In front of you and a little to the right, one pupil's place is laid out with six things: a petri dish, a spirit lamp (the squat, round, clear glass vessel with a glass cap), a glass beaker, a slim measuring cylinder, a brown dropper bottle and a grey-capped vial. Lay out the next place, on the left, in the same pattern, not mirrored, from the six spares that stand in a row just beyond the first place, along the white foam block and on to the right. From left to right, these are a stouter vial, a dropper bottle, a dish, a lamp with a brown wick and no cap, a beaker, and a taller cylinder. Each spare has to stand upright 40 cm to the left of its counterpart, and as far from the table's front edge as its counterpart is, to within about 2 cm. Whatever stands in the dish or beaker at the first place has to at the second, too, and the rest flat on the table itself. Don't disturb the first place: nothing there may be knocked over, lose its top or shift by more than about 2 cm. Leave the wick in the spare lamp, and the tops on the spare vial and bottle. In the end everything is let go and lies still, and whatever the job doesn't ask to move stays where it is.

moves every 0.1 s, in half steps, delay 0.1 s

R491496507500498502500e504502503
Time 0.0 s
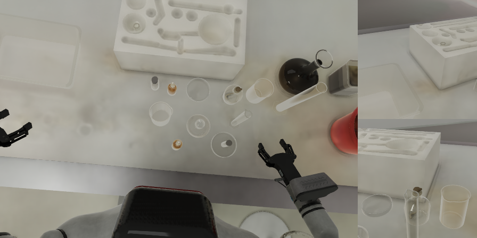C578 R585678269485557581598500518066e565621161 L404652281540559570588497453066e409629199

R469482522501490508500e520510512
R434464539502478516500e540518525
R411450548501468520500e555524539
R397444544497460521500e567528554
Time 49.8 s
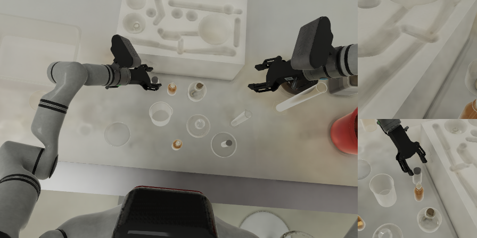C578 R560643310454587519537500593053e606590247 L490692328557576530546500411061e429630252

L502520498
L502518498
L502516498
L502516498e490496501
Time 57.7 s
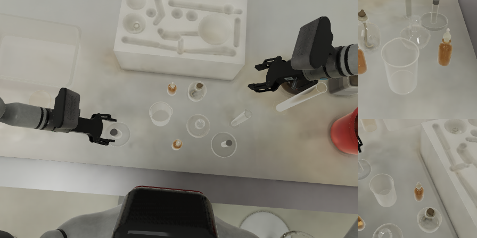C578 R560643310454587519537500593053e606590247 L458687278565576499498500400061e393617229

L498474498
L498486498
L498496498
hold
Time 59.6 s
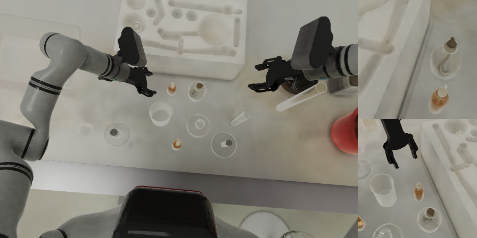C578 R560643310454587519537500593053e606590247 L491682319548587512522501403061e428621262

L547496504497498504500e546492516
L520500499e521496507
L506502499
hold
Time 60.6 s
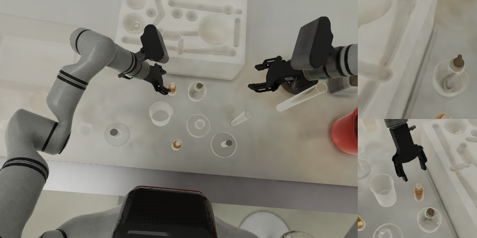C578 R560643310454587519537500593053e606590247 L501685321546588511524499403061e439620266

L533566506e530502500
L522546501e522502499
L512518500e510502499
L506502499
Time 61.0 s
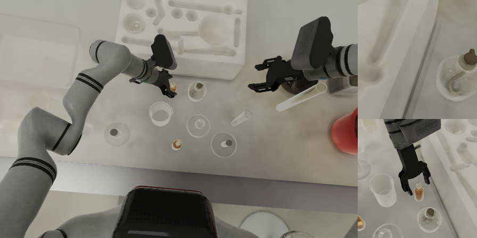C578 R560643310454587519537500593053e606590247 L506696322546588511524499403061e444621266

hold
hold
hold
L500500500502500500460
L500500500502500500460
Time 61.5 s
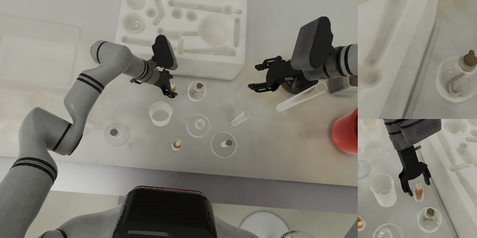C578 R560643310454587519537500593053e606590247 L507696322546588511524500403055e444621266

L500502500500500500460
L500500500500500500477
L500498500500500500488
L500498500500500500488
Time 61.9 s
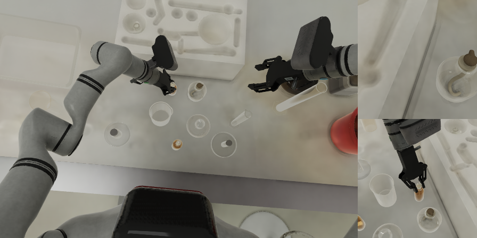C578 R560643310454587519537500593053e606590247 L507697322546588511524500403021e444621266

L500500500500500500488
L496488501
L494478499
L492472501
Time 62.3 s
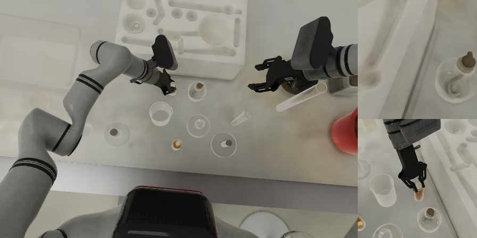C578 R560643310454587519537500593053e606590247 L507695322546588511524500403021e443621266

L490472499
L490472499
L490472499
L492476501e481488509
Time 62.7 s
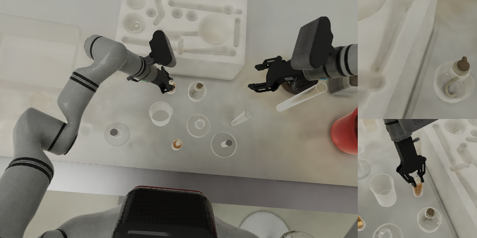C578 R560643310454587519537500593053e606590247 L505689321546588511524500403021e441620266

L496488501e485490508
L497496504
hold
hold
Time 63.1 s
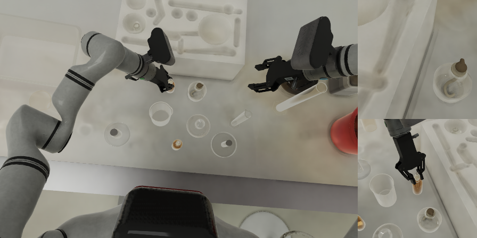C578 R560643310454587519537500593053e606590247 L505687321546588511524500403021e439619267

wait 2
L490500499e496500499
L463502497498500500490e481506494
L424506492494500499490e462512485
L385510485494498497490e442518473
L355512472493496495490e426522459
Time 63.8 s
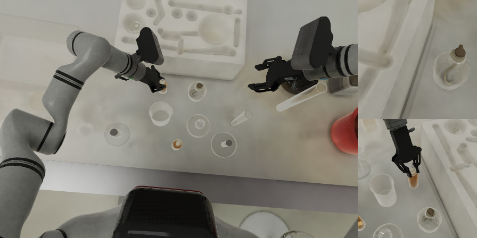C578 R560643310454587519537500593053e606590247 L495687320547588509523498403021e434621264

L331512457493496495490e416522446
L315508441496496497490e413518437
L309502424e414512424
L309498408498500500490e417506418
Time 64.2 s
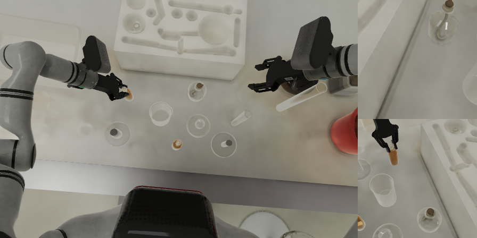C578 R560643310454587519537500593053e606590247 L461688311550586508523495403021e418625253

L319492396500502502490e426500415
L337484390503502506490e436496411
L361480391503502506490e447492414
L390480401503502506490e459490429
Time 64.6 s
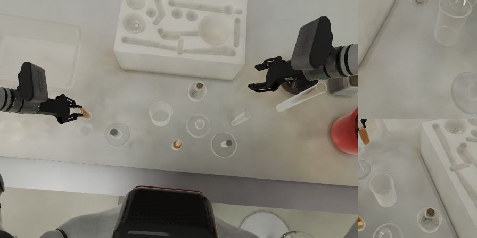C578 R560643310454587519537500593053e606590247 L427686291549587508520498402021e404625237

L419484422501502506490e473490445
L453490450e483492466
L481494480e494496487
L498498496
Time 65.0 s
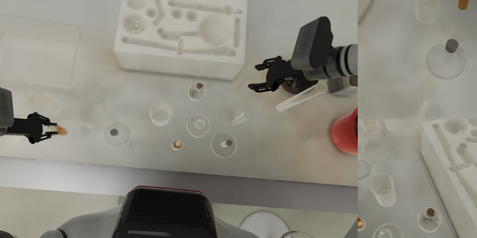C578 R560643310454587519537500593053e606590247 L413683278547588509519500402021e398623228

hold
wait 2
L500526502e508508497
L500578502e522520497
L501594496e526524497
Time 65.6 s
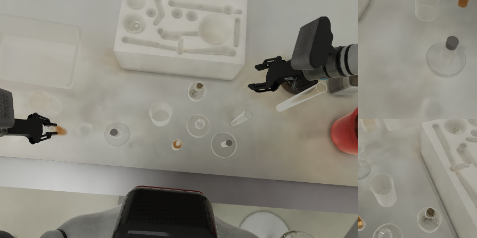C578 R560643310454587519537500593053e606590247 L412687278546588509518500402021e399624228

L505552493e516516496
L504514499
hold
hold
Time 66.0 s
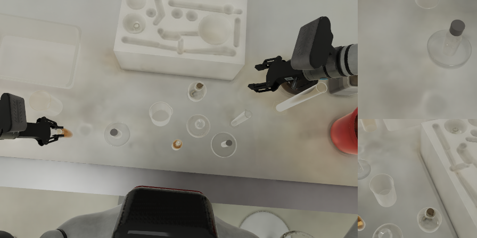C578 R560643310454587519537500593053e606590247 L413696278546588509519500402021e402626227

hold
hold
L500500498500500500540
L500500498500500502540
L500498500500500502533
